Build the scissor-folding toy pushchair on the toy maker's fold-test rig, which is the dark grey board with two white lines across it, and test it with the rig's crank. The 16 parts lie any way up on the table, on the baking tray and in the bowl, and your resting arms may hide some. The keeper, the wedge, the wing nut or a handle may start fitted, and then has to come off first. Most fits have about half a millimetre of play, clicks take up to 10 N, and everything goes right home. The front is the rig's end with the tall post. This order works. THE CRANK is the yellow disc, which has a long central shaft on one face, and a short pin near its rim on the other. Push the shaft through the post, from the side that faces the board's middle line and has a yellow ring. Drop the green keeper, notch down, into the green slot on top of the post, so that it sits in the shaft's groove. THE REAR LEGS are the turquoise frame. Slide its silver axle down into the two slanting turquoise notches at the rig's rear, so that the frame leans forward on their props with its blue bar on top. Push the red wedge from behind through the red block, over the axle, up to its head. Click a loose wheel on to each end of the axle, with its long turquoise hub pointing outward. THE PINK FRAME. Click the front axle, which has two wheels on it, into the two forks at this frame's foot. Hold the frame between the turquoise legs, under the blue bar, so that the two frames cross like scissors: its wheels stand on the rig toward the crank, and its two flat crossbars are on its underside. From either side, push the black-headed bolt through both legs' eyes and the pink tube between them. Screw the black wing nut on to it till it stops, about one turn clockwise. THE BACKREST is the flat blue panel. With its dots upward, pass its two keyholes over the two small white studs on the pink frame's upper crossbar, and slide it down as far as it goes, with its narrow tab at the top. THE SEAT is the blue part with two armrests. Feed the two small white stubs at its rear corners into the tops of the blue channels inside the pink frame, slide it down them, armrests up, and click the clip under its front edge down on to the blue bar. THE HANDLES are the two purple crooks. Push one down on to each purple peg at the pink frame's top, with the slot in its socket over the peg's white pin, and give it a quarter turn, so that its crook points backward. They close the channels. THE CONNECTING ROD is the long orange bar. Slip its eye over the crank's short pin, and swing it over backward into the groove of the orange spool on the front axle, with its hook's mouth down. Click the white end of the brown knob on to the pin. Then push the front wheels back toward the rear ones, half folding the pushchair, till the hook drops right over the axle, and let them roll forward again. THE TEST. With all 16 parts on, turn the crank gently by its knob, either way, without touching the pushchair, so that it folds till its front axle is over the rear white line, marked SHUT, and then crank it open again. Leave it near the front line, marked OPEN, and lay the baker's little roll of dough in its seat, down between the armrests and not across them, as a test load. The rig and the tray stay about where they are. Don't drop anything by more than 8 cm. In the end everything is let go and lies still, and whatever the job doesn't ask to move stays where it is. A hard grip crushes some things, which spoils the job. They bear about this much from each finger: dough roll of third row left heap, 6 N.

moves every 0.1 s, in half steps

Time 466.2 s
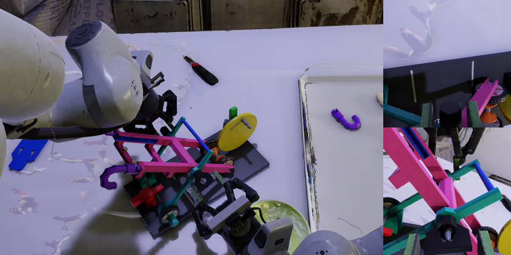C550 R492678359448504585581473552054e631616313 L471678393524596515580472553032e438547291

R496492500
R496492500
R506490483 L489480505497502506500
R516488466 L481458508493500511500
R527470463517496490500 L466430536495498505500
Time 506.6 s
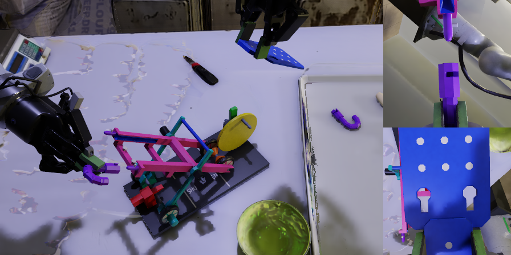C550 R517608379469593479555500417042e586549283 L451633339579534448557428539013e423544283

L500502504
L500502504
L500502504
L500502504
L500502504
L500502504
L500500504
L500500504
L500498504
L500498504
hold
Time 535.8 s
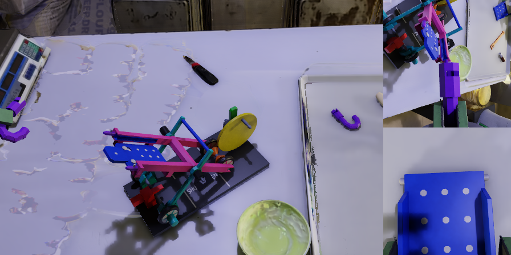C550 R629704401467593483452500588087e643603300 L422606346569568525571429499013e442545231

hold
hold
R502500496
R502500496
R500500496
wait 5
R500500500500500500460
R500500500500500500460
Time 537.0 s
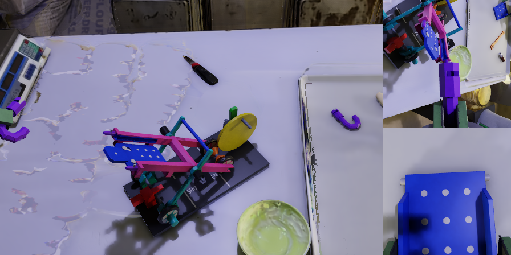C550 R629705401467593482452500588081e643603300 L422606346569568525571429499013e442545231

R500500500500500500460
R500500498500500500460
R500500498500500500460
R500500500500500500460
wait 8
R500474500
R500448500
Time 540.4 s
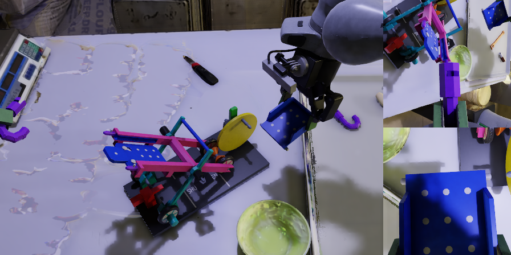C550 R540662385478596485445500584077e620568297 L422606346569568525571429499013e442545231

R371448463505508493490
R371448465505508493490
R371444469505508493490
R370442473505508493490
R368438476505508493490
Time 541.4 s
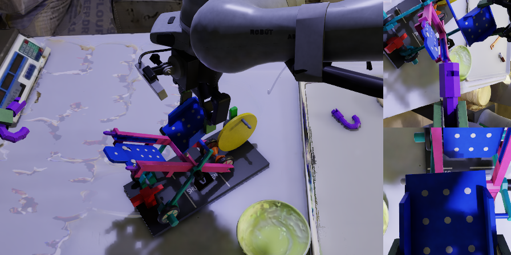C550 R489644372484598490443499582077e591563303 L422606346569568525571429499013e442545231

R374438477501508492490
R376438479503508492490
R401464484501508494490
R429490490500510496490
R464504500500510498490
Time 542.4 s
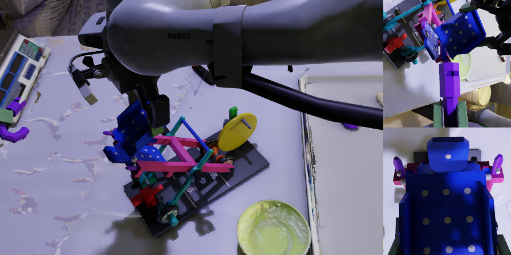C550 R468639368488599492444500583077e574565305 L422606346569568525571429499013e442545231

R498498504500506502490
R498498504
hold
hold
hold
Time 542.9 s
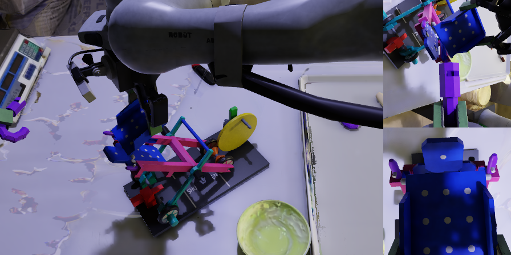C550 R467638368487599492446500584077e575566306 L422606346569568525571429499013e442545231

hold
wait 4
R499510494
R497516492
R497516492
R495520491
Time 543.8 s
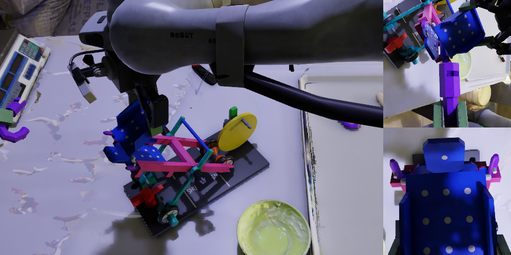C550 R467639368487599491446500584077e575566306 L422606346569568525571429499013e442545231

R493522491500502498490
R493520491
R491520493
R489520493
R491518495
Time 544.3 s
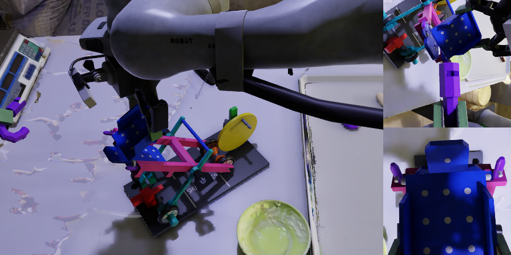C550 R467641367488599491446501584077e575566306 L422606346569568525571429499013e442545231

R490514497
R492512499
R494510499
R494510499
R494510499
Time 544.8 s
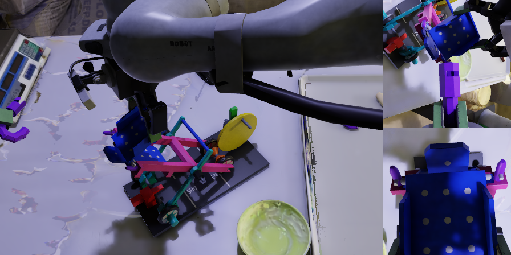C550 R466642366487599491446501584077e575567307 L422606346569568525571429499013e442545231

R496508500
R498506500
hold
hold
R504496502
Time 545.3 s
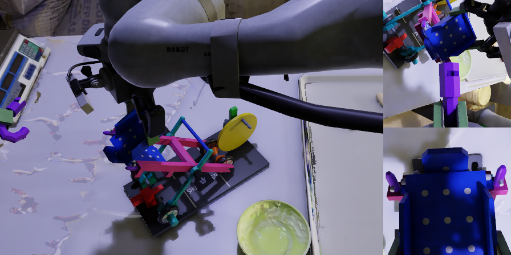C550 R465643366487599491447501585077e574567307 L422606346569568525571429499013e442545231

R506496503
R504496500
R504496500
R504496500
R504496500
R504498500
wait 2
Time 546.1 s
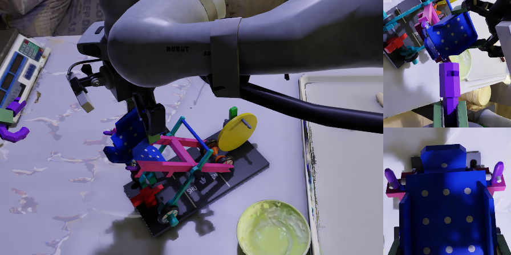C550 R466643367488599492447500585077e574566306 L422606346569568525571429499013e442545231

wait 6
R502500500500498502490
R504500502
R507502505
R509504505
R511508507
R511512507
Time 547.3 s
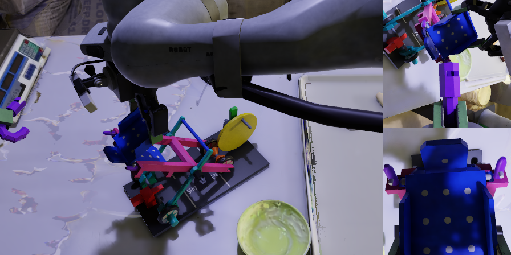C550 R467644367488599492447501585077e575566306 L422606346569568525571429499013e442545231

R511512507
R511512507
R511512509
R511512509
R507508507500494502490
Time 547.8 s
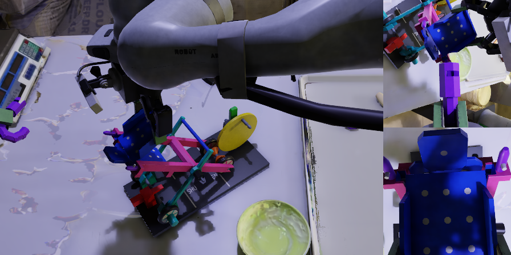C550 R469645368488599492448501585077e576566306 L422606346569568525571429499013e442545231

R507508507500494502490
R505506505500494502490
R504504504500494504490
R504504504500494504490
R504504504500494502490
hold
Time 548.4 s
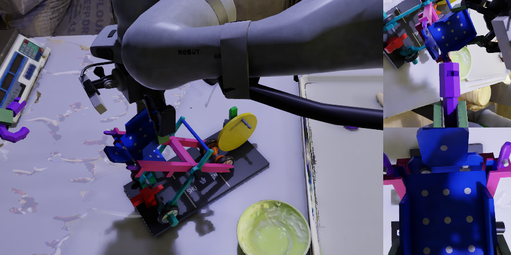C550 R470646369488599492447500585077e576566307 L422606346569568525571429499013e442545231

hold
R496500498
R496500498
R496500498
R496498500
R496498498
R496498500
R496500500
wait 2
R505510505
R515522512
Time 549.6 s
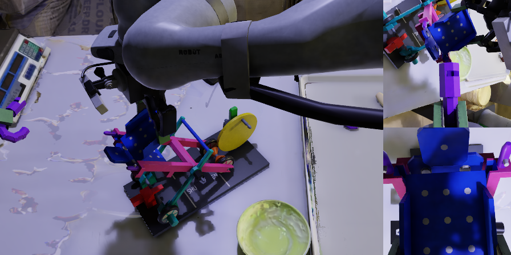C550 R470647369488599492446500584077e577567307 L422606346569568525571429499013e442545231

R524532517
R532538522
R535542524
R537544527
R535544526
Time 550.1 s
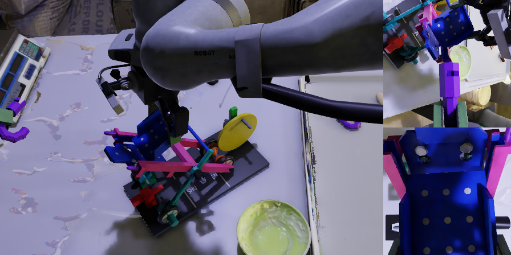C550 R475652372486599490446501584077e580568309 L422606346569568525571429499013e442545231

R535544524
R535542524
R532540522
R526532519
R522528517
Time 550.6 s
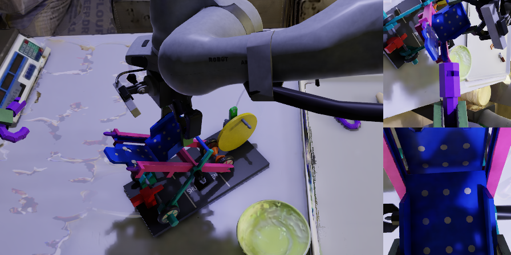C550 R479658375486599490446501584077e582570310 L422606346569568525571429499013e442545231

R520524514
R518522514
R518522514
R517520512
R513516510
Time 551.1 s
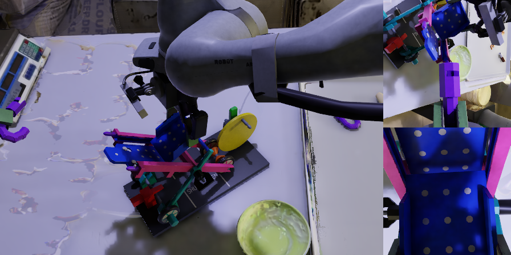C550 R482661377487599490446501584077e583570310 L422606346569568525571429499013e442545231

R511514507
R509516507497500508490
R509518509492500515490
R509518507492500515490
R506512503492500513490
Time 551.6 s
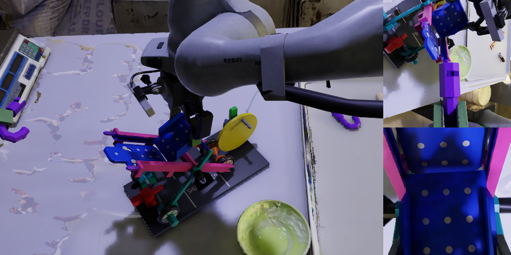C550 R483663378482598488445500584077e586572312 L422606346569568525571429499013e442545231

R504506500495500507490
R502504498
R502504498
R502504498
R502504498
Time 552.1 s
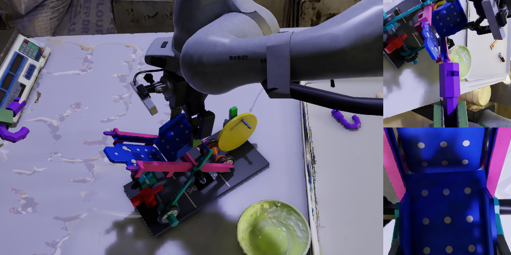C550 R483663378480597487445500584077e587573312 L422606346569568525571429499013e442545231

R502504498
hold
hold
hold
hold
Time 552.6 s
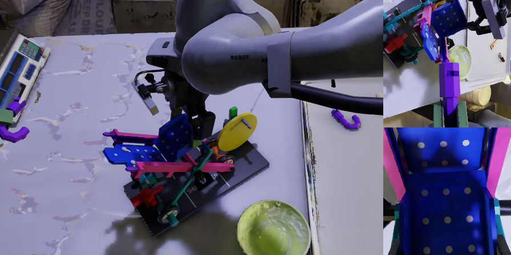C550 R483664378479597486445500584077e588573312 L422606346569568525571429499013e442545231

hold
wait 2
R506502501496502504490
R508506501493502509490
R508508503488502515490
R508510503487500521490
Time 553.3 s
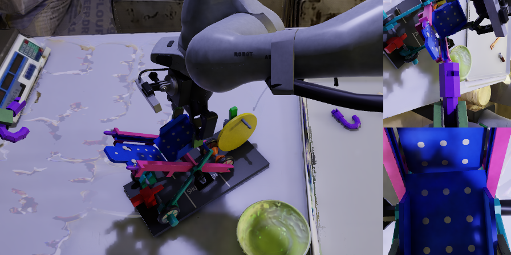C550 R484664378475596484446500584077e589574313 L422606346569568525571429499013e442545231

R506514503485500522490
R504516502483500524490
R504516502483500524490
R504514502483500524490
R508522501486500518490
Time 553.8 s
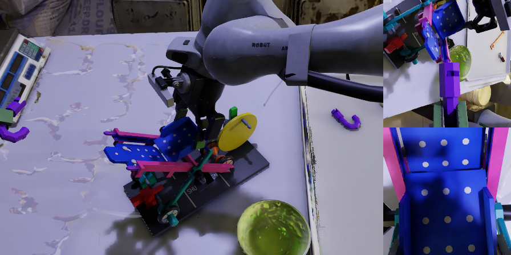C550 R484666378464590477446501584077e594577315 L422606346569568525571429499013e442545231

R510530497489500511490
R511534493491498505490
R513538489492498501490
R514546488492498499490
R516552486492498499490
R516552486492498499490
R516552486492498499490
R516552486492498499490
R516552486492498499490
R509524495494498501490
R500496502498500504490
R500496502
R502496504
R502496504
R502496504
R502496504
R502496504
R502496504
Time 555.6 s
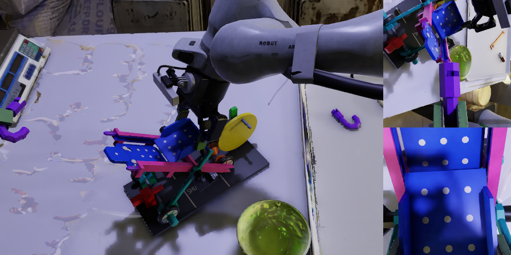C550 R484667378461589475447501585077e596580316 L422606346569568525571429499013e442545231

R502496504
R502496502
R502498502
R502498502
hold
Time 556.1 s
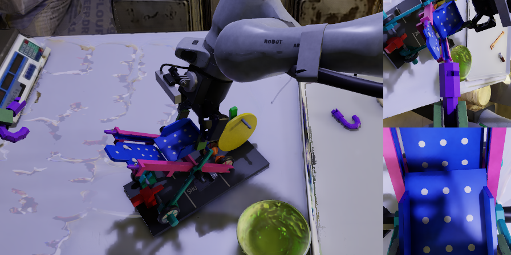C550 R484667378459587474447501585077e597581317 L422606346569568525571429499013e442545231

hold
hold
R502498504
R500498504
R500498504
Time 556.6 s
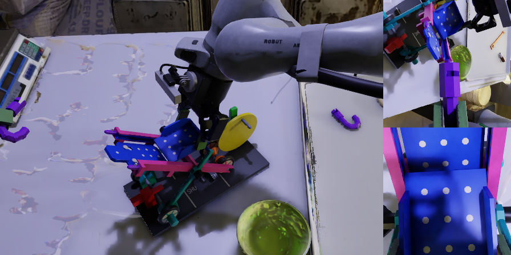C550 R484667378460588474446501584077e597581317 L422606346569568525571429499013e442545231

R500500504
hold
hold
R500500504500500500514
R500500504500500500511
R500500504500500500511
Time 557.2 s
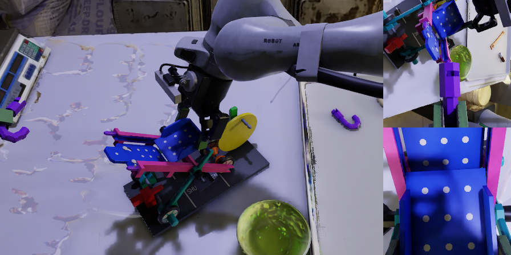C550 R485666379460588474446501584084e597581317 L422606346569568525571429499013e442545231

R498500502500500500507
R493504493
R491508489
R491508487
R493508489
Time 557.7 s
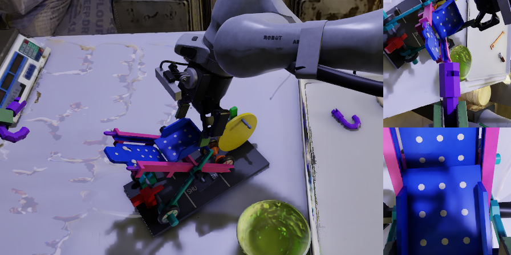C550 R485666380460588474446501584087e597581317 L422606346569568525571429499013e442545231

R495506491
R499506494
R500502496
R512478503
R521454511
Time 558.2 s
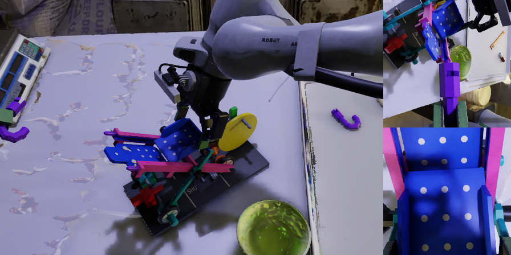C550 R485666379461588473446501584087e597581317 L422606346569568525571429499013e442545231

R544432523500508500500
R565414532498512498500
R600430544495532491500
R625454549492550483500
R641482551489566477460 L509514507486506496490
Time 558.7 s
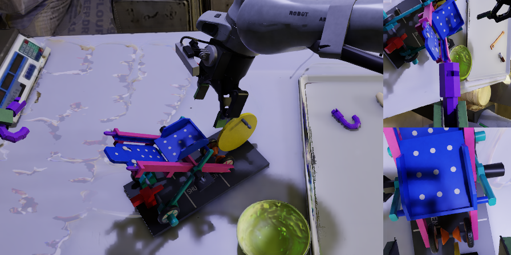C550 R498658388459589479459503591086e602577313 L423606346569568525571429499013e441545232

R648504546487572474460 L516530514475512493490
R646522541489574473460 L527554527453522486490
R642530543491574473466 L531574542436528482490
R638536542491574475482 L528584556424534479490
R636538544491574475489 L521590563420538478490
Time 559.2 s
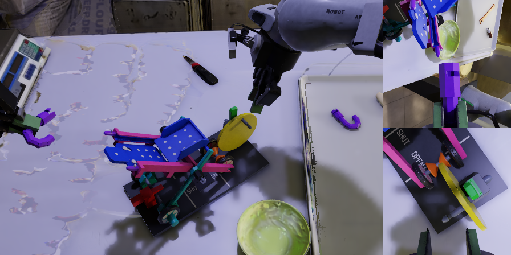C550 R524665398466593488502513599034e607572307 L431614348577563500563423509013e434542248

R634538546491574475500 L517594564418540480490
R634536546493574475500 L513594562418542480490
R631536548493574475500 L513592558420542482490
R629536551495574475500 L512588556421542485490
R625536553495572475500 L507576547441532491490
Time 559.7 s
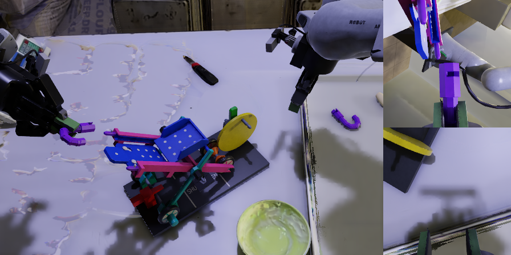C550 R549676407475597494546517587034e608571306 L439630358582541459555422531013e420546287

R620536558495570475500 L503564539460524497490
R616536560495566475500 L493540523475516503490
R611540563497562475500 L485514508485510506490
R603548565497558475500 L480498500489508507490
R595556564496556479500 L480498496493506507490
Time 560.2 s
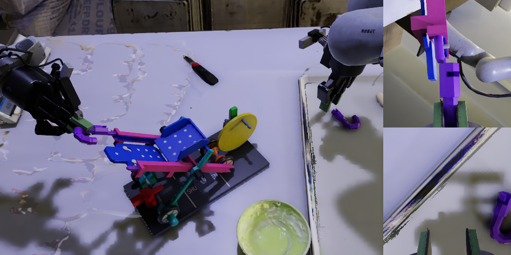C550 R570685413486599497575512565034e606573308 L441636362580534451555424536013e417554301

R583560562496550481500 L481502494491506507490
R578560559498546484500 L483504492491506507490
R551538548499532488500 L485504492493506505490
R530516536501520492500 L488506497496504504490
R513498528501512494500 L492506501
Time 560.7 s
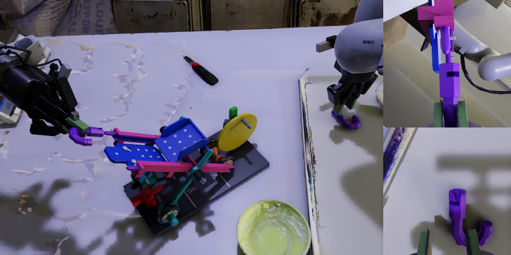C550 R582696420493600496589508545034e606581314 L439635361578536448558427536013e417554302

R508486521501508494500 L496506502
R506484519501508494500 L498506502
R506486515501506494500 L500504502
R507490513500504496500
R505496507
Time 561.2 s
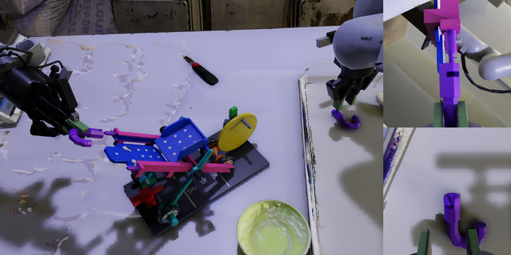C550 R582694422495600497590506543034e605582315 L439637362577535447558428537013e417555303

R504500502
R502504500
R500504500
hold
hold
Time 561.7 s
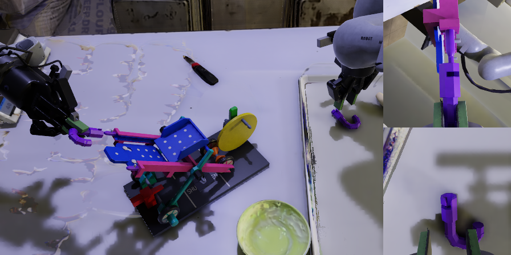C550 R583695422495600497590506543034e605582315 L439637362577535447558427537013e417555303

hold
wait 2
R498520500504500498500 L502498498
R498540500510500499500 L506500501
R496558500510500499500 L508500501502498500490
R495570495510500501500 L510502501
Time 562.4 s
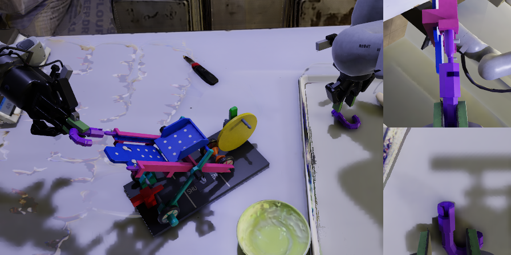C550 R583699423496600500590504543034e605584316 L439636362577535447558427537013e417555303

R495568491508500501500 L508502501
R497560494 L508502501
R497538494 L506502501
R499518494 L506502501
R499504494 L506502501
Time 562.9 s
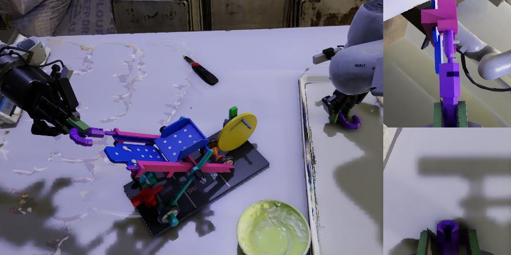C550 R582708423495600501590504543034e605588318 L439636362577535447558427537013e417555303

R500498496 L506502501
R500496496 L506502501
R500496496 L506502501
R501498492 L506500501
R503498490 L506500501
